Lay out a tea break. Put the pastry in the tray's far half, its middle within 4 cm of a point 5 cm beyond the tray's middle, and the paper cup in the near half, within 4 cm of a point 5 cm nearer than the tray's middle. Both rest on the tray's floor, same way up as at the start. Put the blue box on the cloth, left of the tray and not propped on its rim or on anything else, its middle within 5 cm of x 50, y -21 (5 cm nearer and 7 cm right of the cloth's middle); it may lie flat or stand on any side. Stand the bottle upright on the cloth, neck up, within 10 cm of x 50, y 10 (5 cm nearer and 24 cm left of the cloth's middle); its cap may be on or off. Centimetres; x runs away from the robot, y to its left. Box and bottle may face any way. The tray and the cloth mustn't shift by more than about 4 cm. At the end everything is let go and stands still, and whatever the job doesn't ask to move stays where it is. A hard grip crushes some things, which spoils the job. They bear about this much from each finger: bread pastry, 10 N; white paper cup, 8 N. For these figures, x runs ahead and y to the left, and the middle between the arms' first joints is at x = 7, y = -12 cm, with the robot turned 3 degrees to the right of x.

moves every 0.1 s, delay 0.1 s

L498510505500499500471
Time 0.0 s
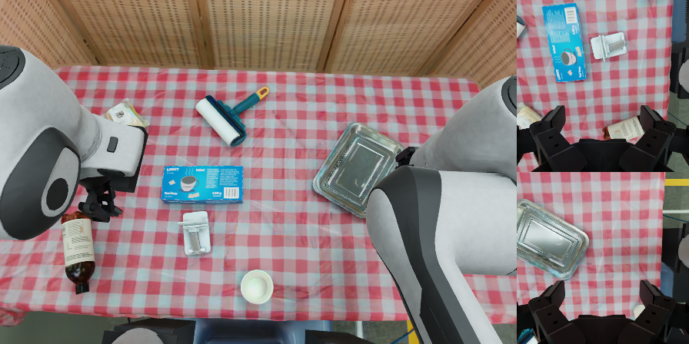C569 R563643289502600499493500400085e554558171 L441645299500600499489499401085e429558183

L497520510500499500471
L494540518500498500475
L491557524499496500484
L487573530499495500493
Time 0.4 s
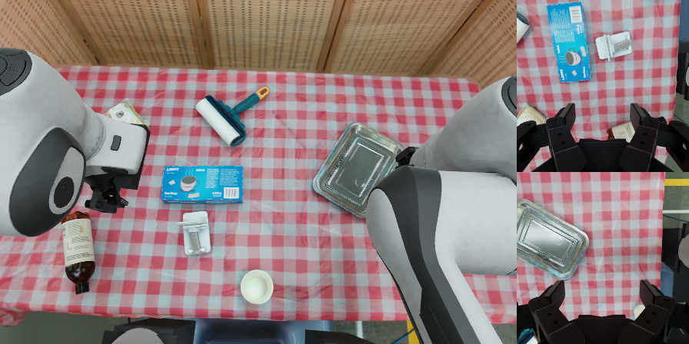C569 R563643289502600499493500400085e554558171 L441649302500600501489501401060e429556187

L485583534498494500500
L484585535498494501500
L485585536497494501500
L486576533497495501500
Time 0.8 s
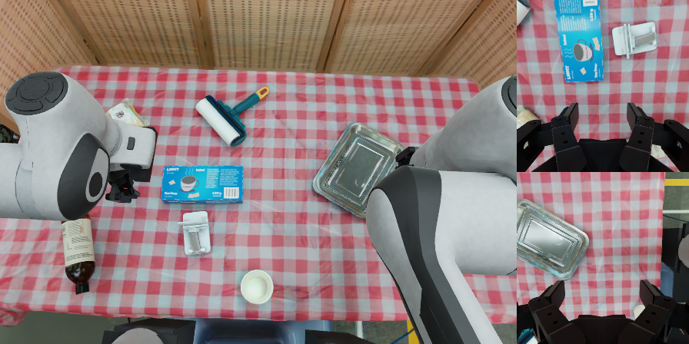C569 R563643289502600499493500400085e554558171 L438673313501600502494502400056e431551209

L487567530498495501500
L489552527498496501500
L491542524499497501500
L494527517
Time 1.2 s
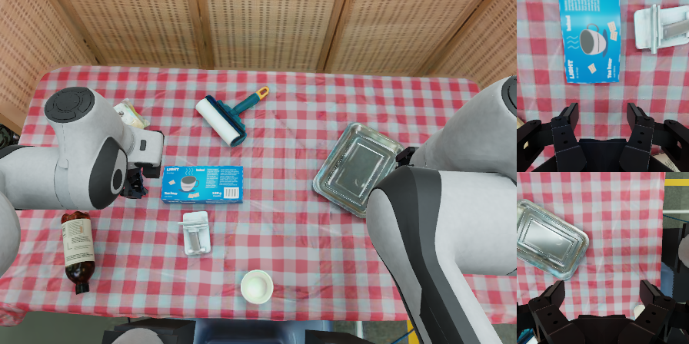C569 R563643289502600499493500400085e554558171 L435689320500600501497501400056e432551229

L495516512
L496508507
L496504505
L496503503
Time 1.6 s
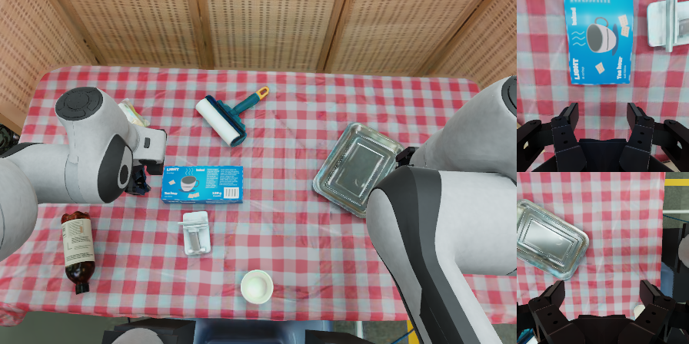C569 R563643289502600499493500400085e554558171 L435692322500600501497501400056e433552235

L496504502
L497504501
L498504501
L499503501
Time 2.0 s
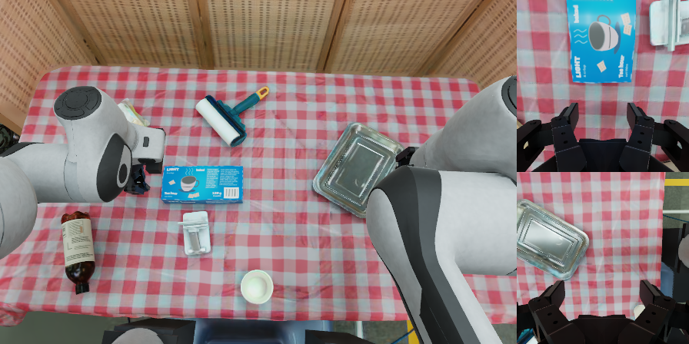C569 R563643289502600499493500400085e554558171 L434693322500600501499501400056e432552236

hold
hold
hold
hold
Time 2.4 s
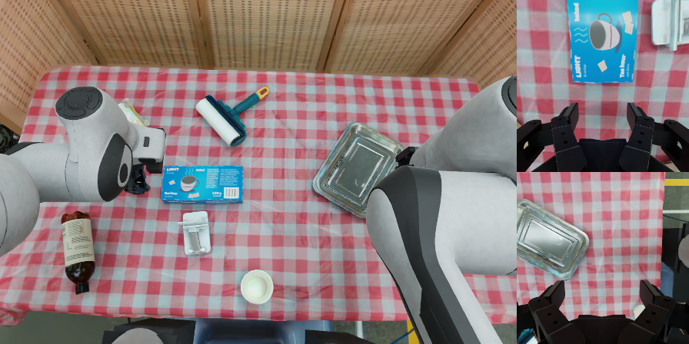C569 R563643289502600499493500400085e554558171 L434694323500600500499500400056e433552237

hold
L499510501
L499522502
L499537502
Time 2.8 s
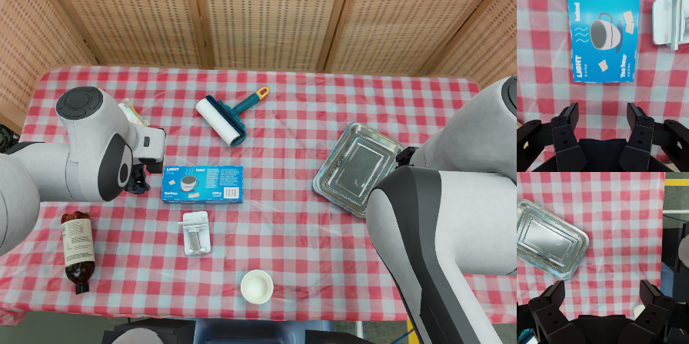C569 R563643289502600499493500400085e554558171 L434695323500600501499501400056e433553240

L499550501
L500551499
L500548497
L505536498
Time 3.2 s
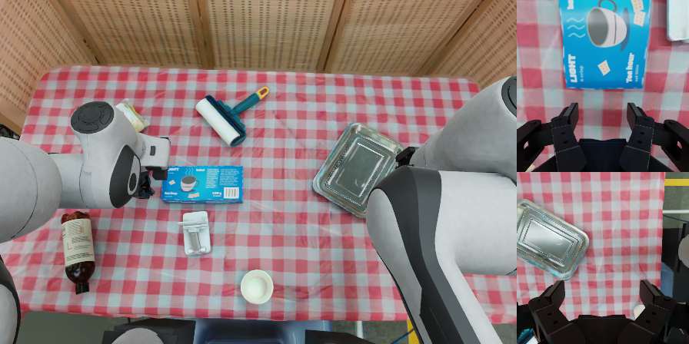C569 R563643289502600499493500400085e554558171 L434706323499600501499501400056e433556248

L510526500
L523514507500503499500
L536506512500507499500
L547501518500512499500
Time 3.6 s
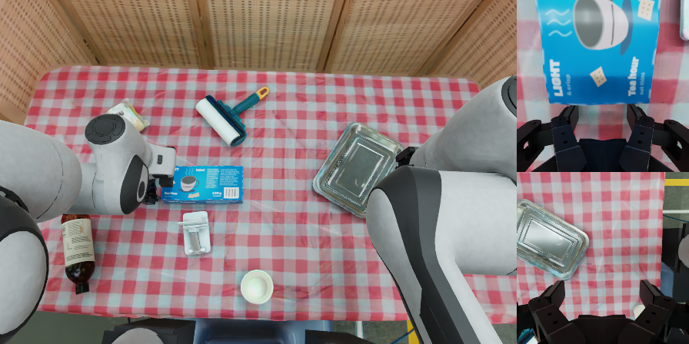C569 R563643289502600499493500400085e554558171 L437714323499600500496500400056e435560257

L553500521500516499500
L557501520499518500500
L557502519498520500500
L558502517497521500500
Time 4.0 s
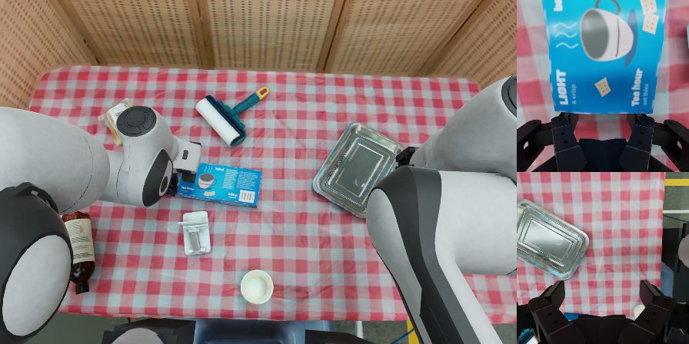C569 R563643289502600499493500400085e554558171 L451714328500600502482502402056e438561259

L558502516497521501500
L559502514498522501500
L559502512498522501500
L557502508498522500500
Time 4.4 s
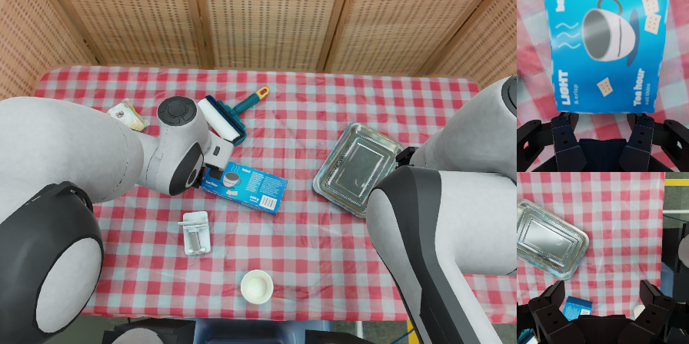C569 R563643289502600499493500400085e554558171 L469714333500600502463502407056e443564262

L555502506497521501500
L549502504497519501500
L545502503497518501500
L538502502498515501500
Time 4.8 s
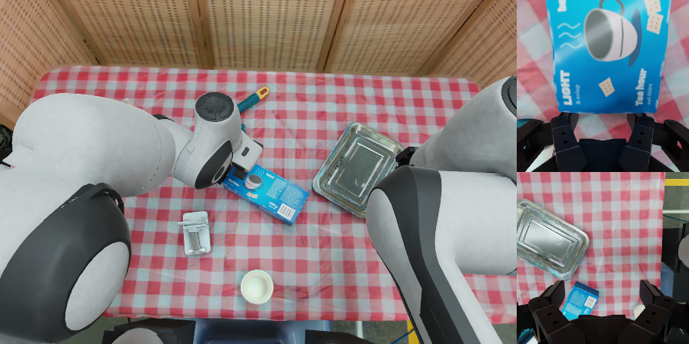C569 R563643289502600499493500400085e554558171 L485714334501600502446502416056e448567265

L533502501498513501500
L521502499498509501500
L512501499498507501500
L505500498498505501500
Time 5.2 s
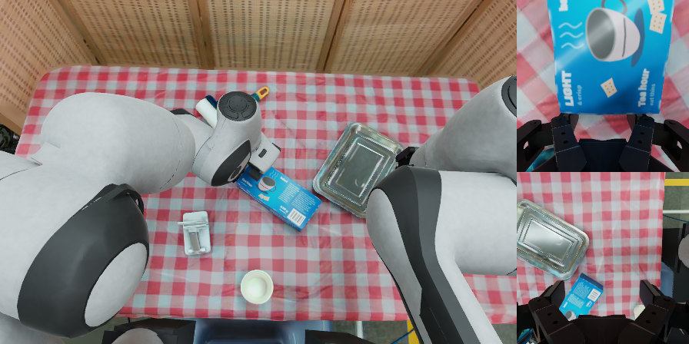C569 R563643289502600499493500400085e554558171 L494714335501600502438502422056e451569266

L502500498498504501500
L502499497498503501500
L502499497498503501500
L502499498498502501500
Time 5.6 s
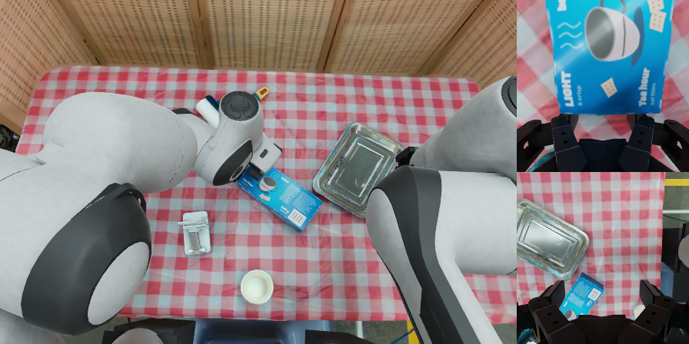C569 R563643289502600499493500400085e554558171 L494715335500600502436502423056e452569267

L502499498
L502499499
L502500499
hold
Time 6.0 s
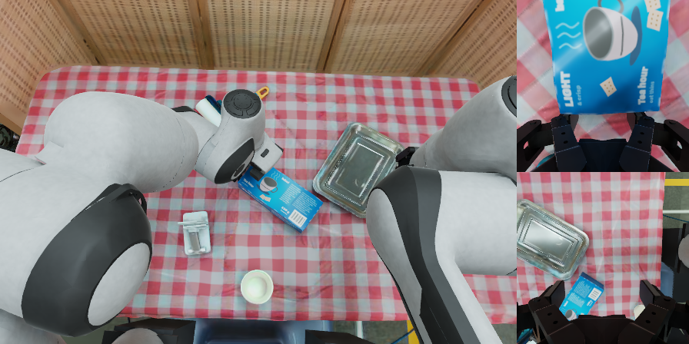C569 R563643289502600499493500400085e554558171 L495714334499600500435500424056e452569266

hold
hold
hold
L497490502500499499529
L494480505500499499529
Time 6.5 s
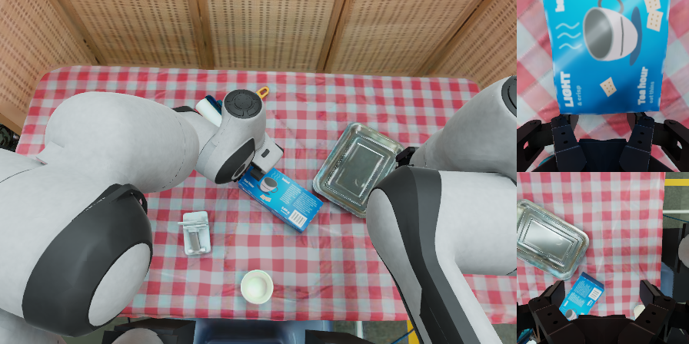C569 R563643289502600499493500400085e554558171 L495714334499600500435500424058e452569266

L493461505500500499525
L491445505500500500517
L483438506500501499508
L474439506
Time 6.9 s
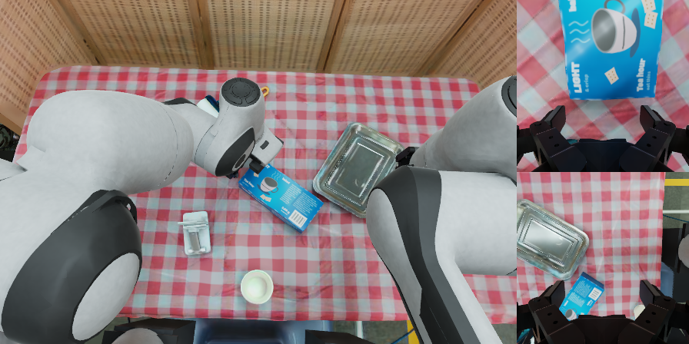C569 R563643289502600499493500400085e554558171 L494707337500600499435499424085e450566263

L458455510499502498500
L446471512498503497500
L432486517496504496500
L423494520495505496500
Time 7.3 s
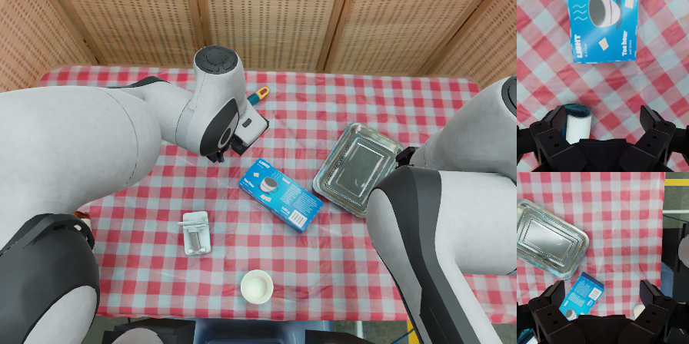C569 R563643289502600499493500400085e554558171 L484694342502600498433500426085e444561257

L418496524495505496500
L418496528496505495500
L420496530496506495500
L422498532495506495500
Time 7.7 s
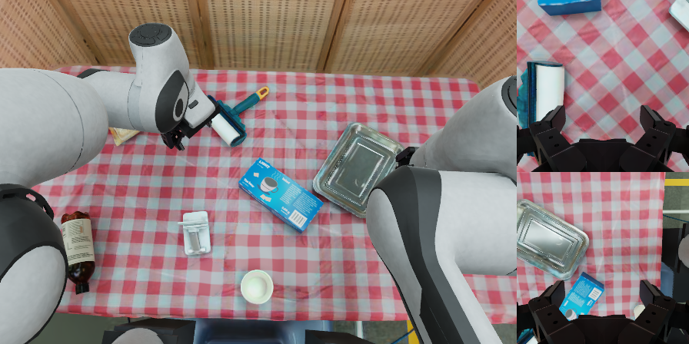C569 R563643289502600499493500400085e554558171 L459692349506600493429499429085e437561259

L423499533495506495500
L424500534495506494500
L425501534495506494500
L427502534495505494500
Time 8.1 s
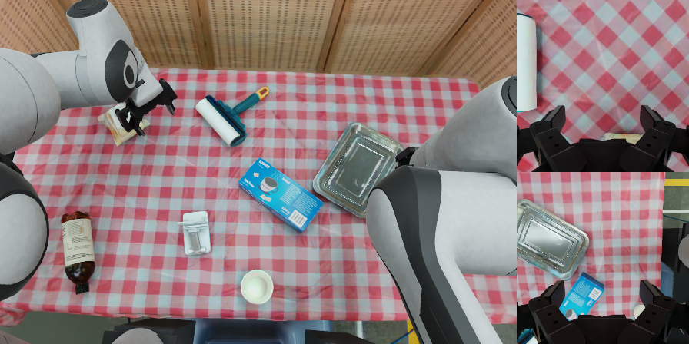C569 R563643289502600499493500400085e554558171 L436690358510599487425499434085e429565265

L435502532496504495500
L442502530497504496500
L455502525497503497500
L465502521498503497500
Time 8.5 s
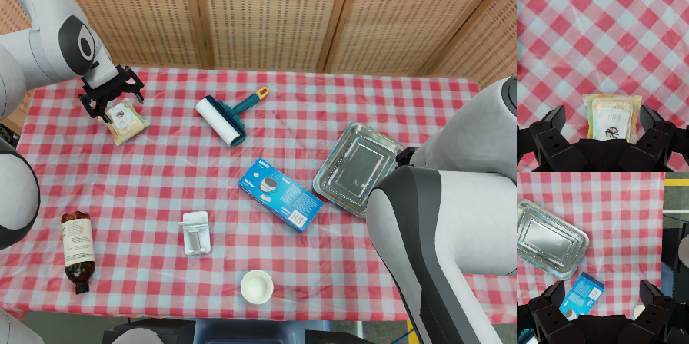C569 R563643289502600499493500400085e554558171 L414690367514597482421500438085e421572272

L478501515
L487501510
L493500505
L496499503
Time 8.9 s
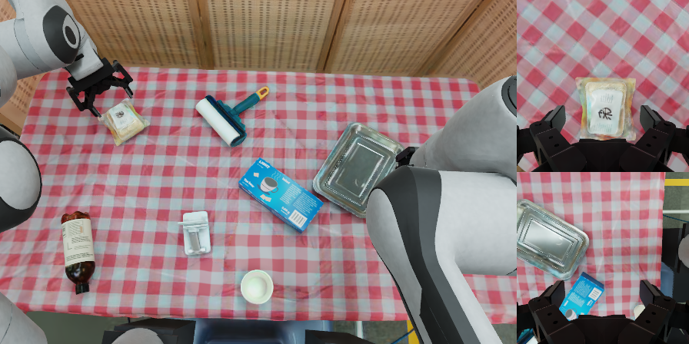C569 R563643289502600499493500400085e554558171 L410691370515597481420500440085e419576276

L496499501
L496499501
L496500500
L497500500
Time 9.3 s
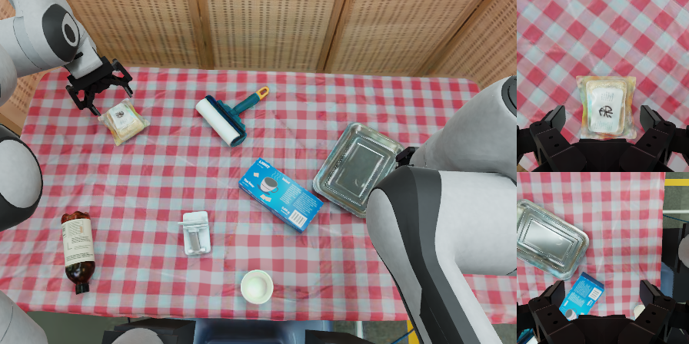C569 R563643289502600499493500400085e554558171 L409691370515597481420500440085e419576276

hold
hold
hold
hold
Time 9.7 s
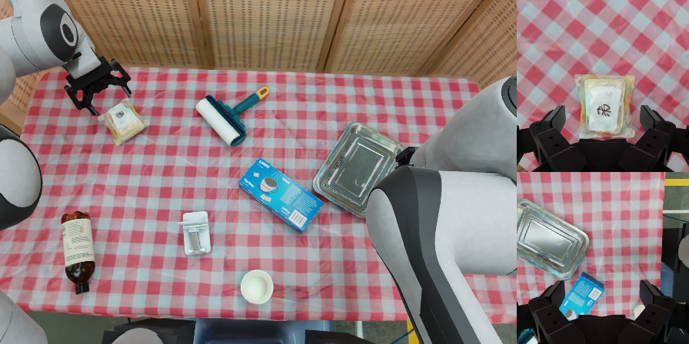C569 R563643289502600499493500400085e554558171 L409691370515597481420500440085e418577277

L499511502
L497522504500501500500
L496534505
L496543507
L497542507
L498537506
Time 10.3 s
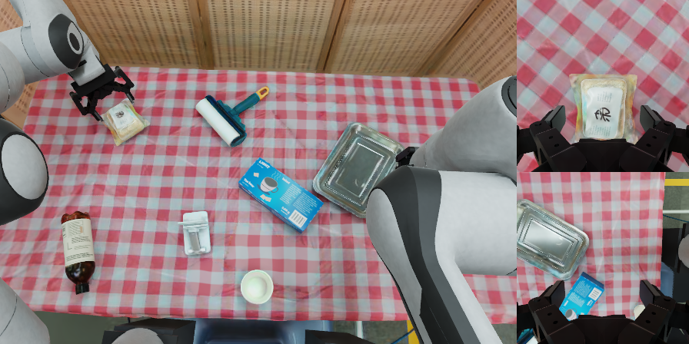C569 R563643289502600499493500400085e554558171 L408701370516596479420500440085e417581280

L498528505
L498521504
L498517504
L498516503
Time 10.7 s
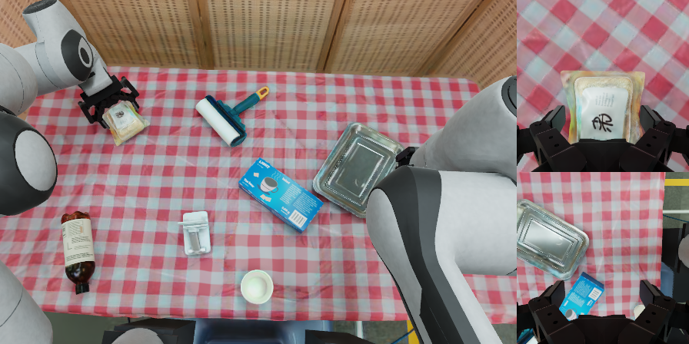C569 R563643289502600499493500400085e554558171 L408708370516596479420500440085e417585283

L498511503
L498507503
L498504503
L498501504
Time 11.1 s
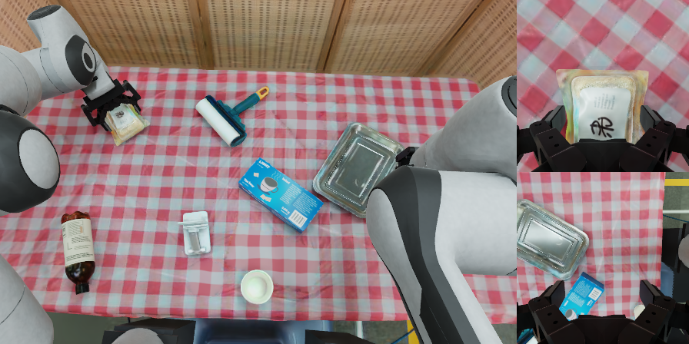C569 R563643289502600499493500400085e554558171 L408711370516596479420500440085e416586284

L498501504
L499501502
hold
hold
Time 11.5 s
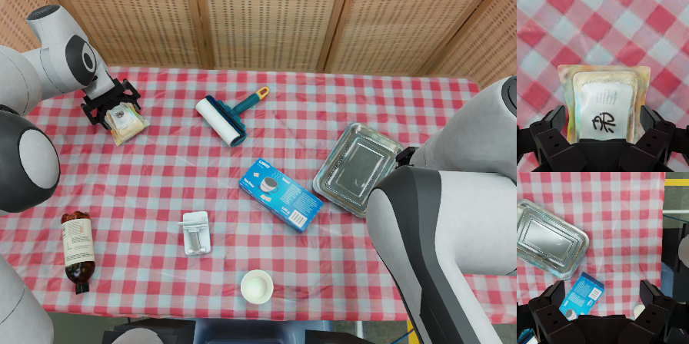C569 R563643289502600499493500400085e554558171 L408711371515597481420501440085e416586284

L500501498
L500501497
L500500497
L500500498
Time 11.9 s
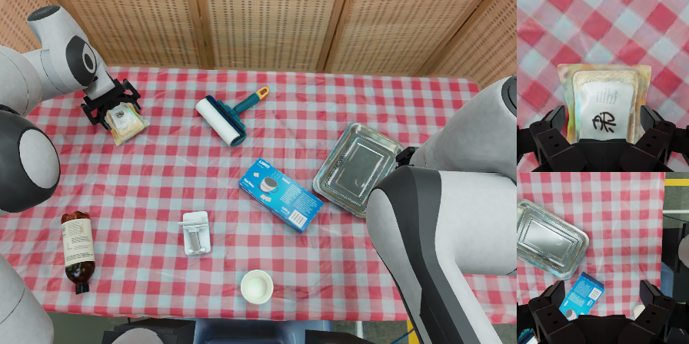C569 R563643289502600499493500400085e554558171 L408712371515597481420501440085e416586284

hold
hold
hold
L500498499500501501479
L500498499500501501479
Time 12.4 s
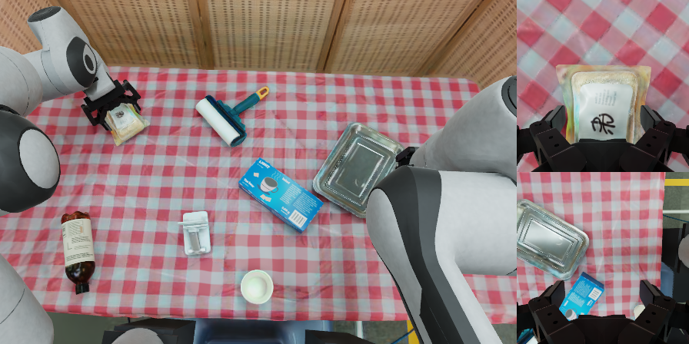C569 R563643289502600499493500400085e554558171 L408712371515597481420500440081e416586284

L501498499500500500483
L501498499500500500492
L502499499
L502499499
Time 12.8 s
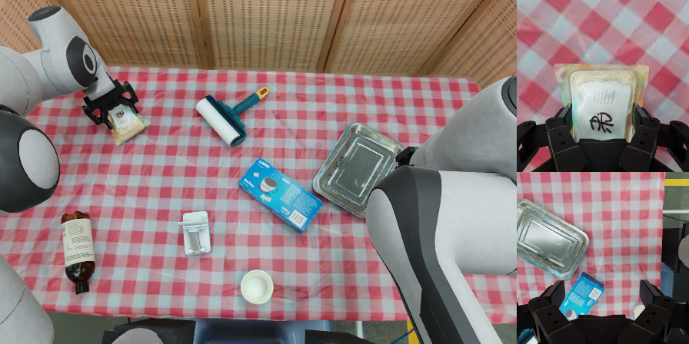C569 R563643289502600499493500400085e554558171 L408712371514597481419500441064e417585283

L501485500
L501471500
L501456499
L501445497
L501456495
L502472494
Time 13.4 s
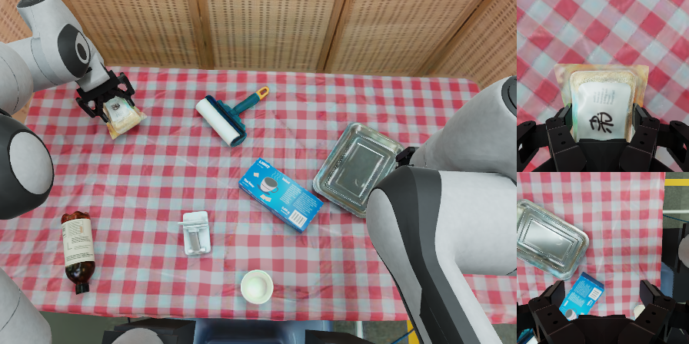C569 R563643289502600499493500400085e554558171 L407702372514597482419501441064e417582281

L502489494
L502499494497499499500
L501502496
hold
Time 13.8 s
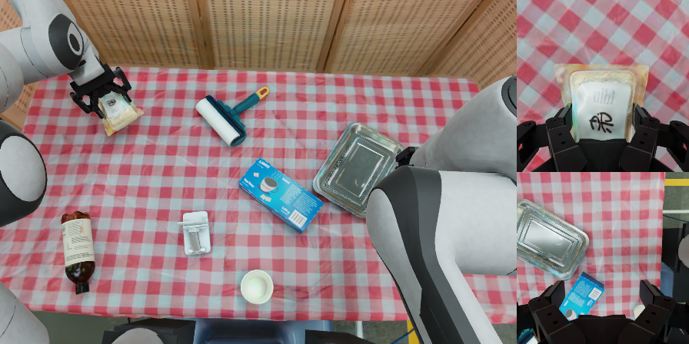C569 R563643289502600499493500400085e554558171 L408697371514597481419500441064e418579278

L500499502
L499499503
L499499504
L499499504
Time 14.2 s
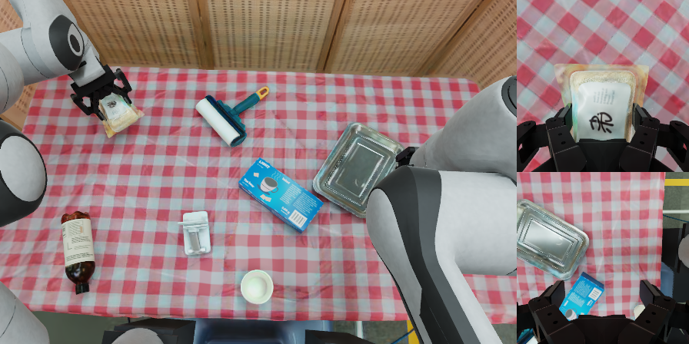C569 R563643289502600499493500400085e554558171 L408697370514597480419500441064e418579278

L499499504
L500499504
L500500503
L501501502
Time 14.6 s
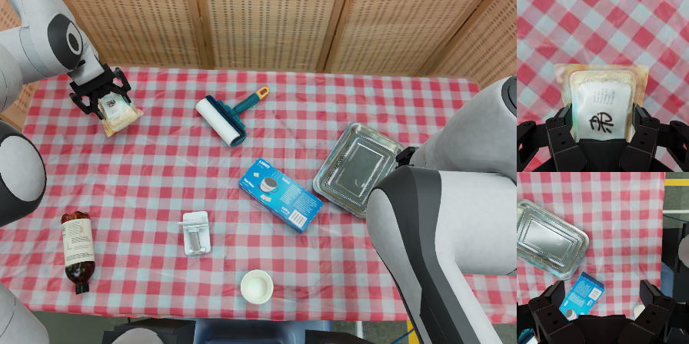C569 R563643289502600499493500400085e554558171 L408696370514597480420500441064e418579278

L501502502
L500502501
L500502501
hold
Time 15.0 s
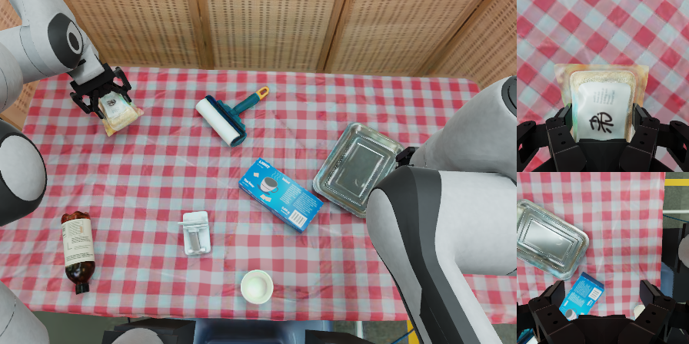C569 R563643289502600499493500400085e554558171 L408697371514597480420500441064e418579279

hold
hold
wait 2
L513497498
L526495496500498500500
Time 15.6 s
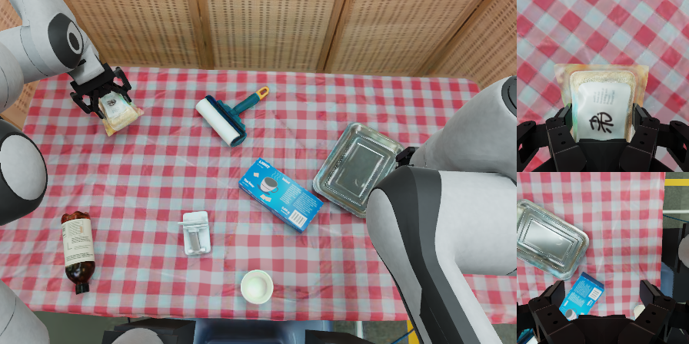C569 R563643289502600499493500400085e554558171 L408697371515597480420500441064e418579279

L547491493
L562488489500496500500
L577485483500496501500
L584483480501495501500
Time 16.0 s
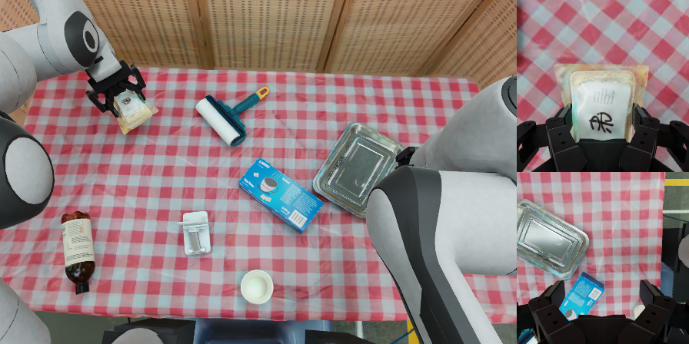C569 R563643289502600499493500400085e554558171 L421696371516597480421500439064e421578278

L586483478502495502500
L585485477502494502500
L583488477502494502500
L582491477503494501500
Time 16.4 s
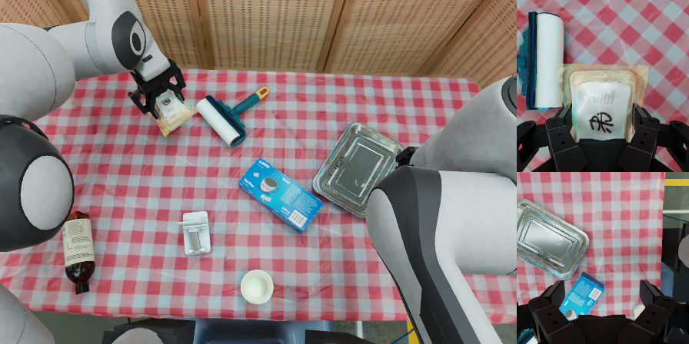C569 R563643289502600499493500400085e554558171 L448692367517596479424499435064e430574275

L581493478503494501500
L581495479503494501500
L581497480503493501500
L581498481503493501500
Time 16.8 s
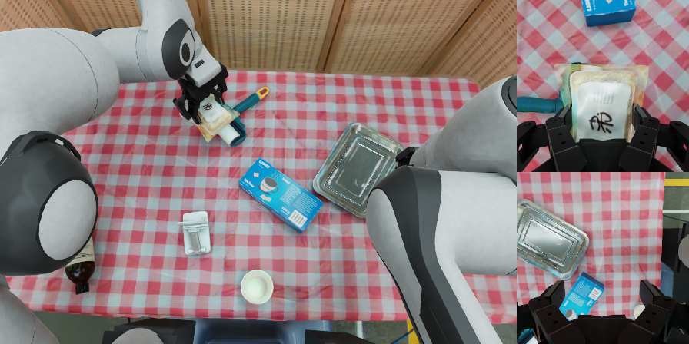C569 R563643289502600499493500400085e554558171 L475690362517596480427499432064e438572273

L581499482502493501500
L581500483502494501500
L582501486502494501500
L583502490503494500500
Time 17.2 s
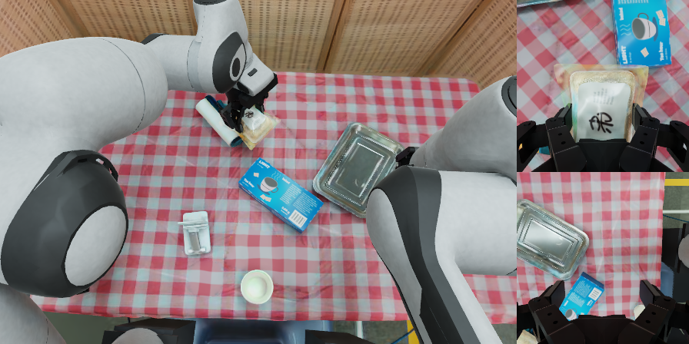C569 R563643289502600499493500400085e554558171 L504688355517597481432498427064e447572272

L585505494503494500500
L586507495502494500500
L586510496502494500500
L587512498502494500500
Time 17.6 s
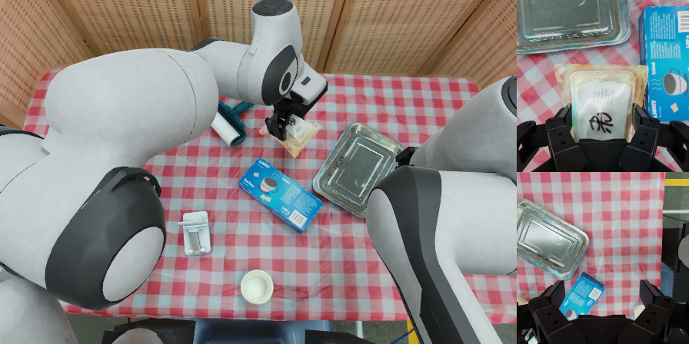C569 R563643289502600499493500400085e554558171 L527688350519597482435498424064e455575272

L587515499503494501500
L587518500503495501500
L583520500503495501500
L580521501503496501500
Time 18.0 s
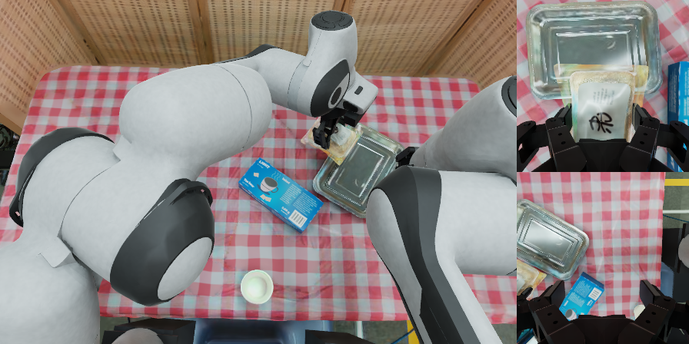C569 R563643289502600499493500400085e554558171 L557691345521596483441499420064e468585274

L568527503503496502500
L557533504502497502500
L538541507502498502500
L523546509503499502500
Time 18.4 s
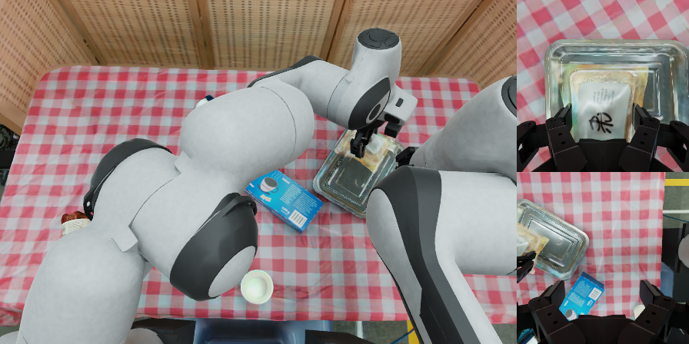C569 R563643289502600499493500400085e554558171 L574697342522596484444499417064e477596276

L510544510503500502500
L505539510504500502500
L505524509504501501500
L506512508505501501500
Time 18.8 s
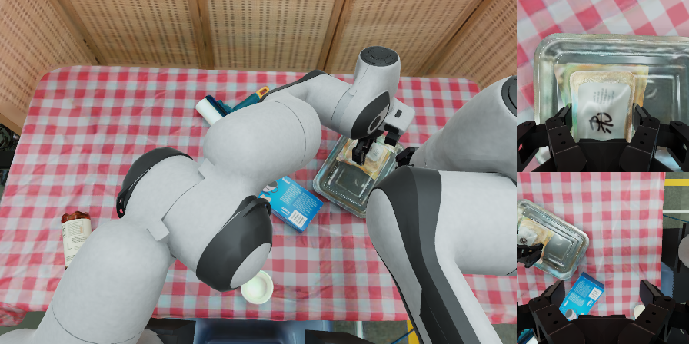C569 R563643289502600499493500400085e554558171 L576709343520596482445496417064e481606278

L507504507505501500500
L506500506505502501500
L505500505505502501500
L505502504505502501500
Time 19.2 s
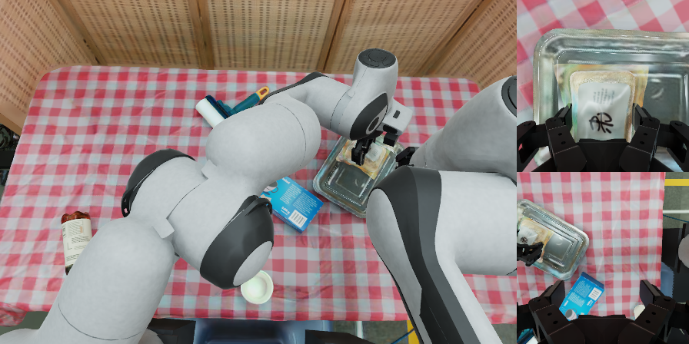C569 R563643289502600499493500400085e554558171 L577711344521596483445497417064e482608278

L504503502504501501500
L503503502503501500500
L501502502
L499501502
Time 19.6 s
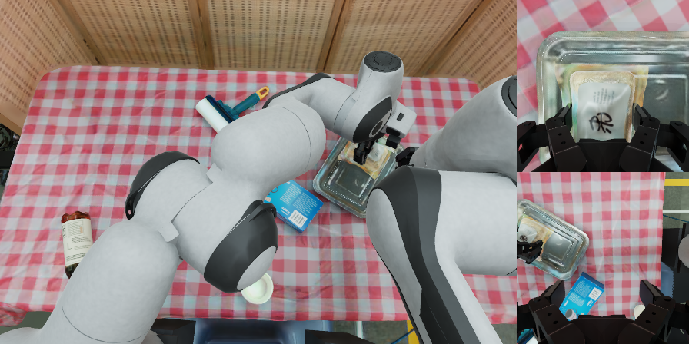C569 R563643289502600499493500400085e554558171 L579711344520597486443500417064e483608277

L498500502
hold
hold
hold
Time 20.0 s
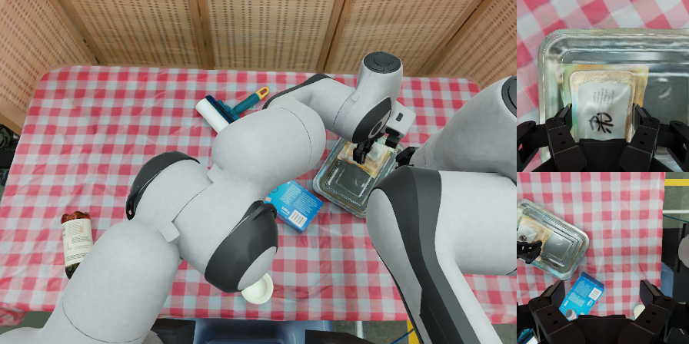C569 R563643289502600499493500400085e554558171 L578711345520597487444500417064e483608277

hold
L500499499499500500521
L499499499499500500521
L499499499499500500518
L499500499499500500509
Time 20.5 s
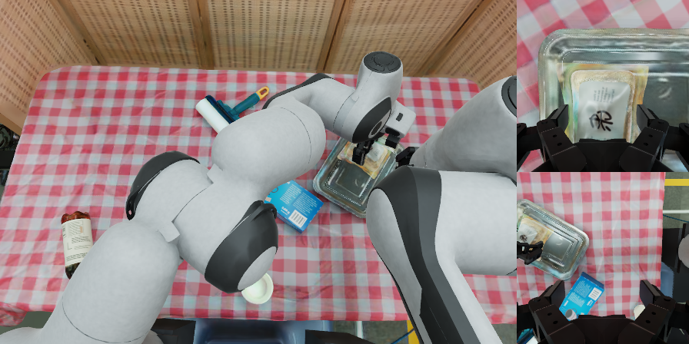C569 R563643289502600499493500400085e554558171 L578711345520597487444500417080e483608277

L500488498
L500476498
L499458497
L496444496499499501500
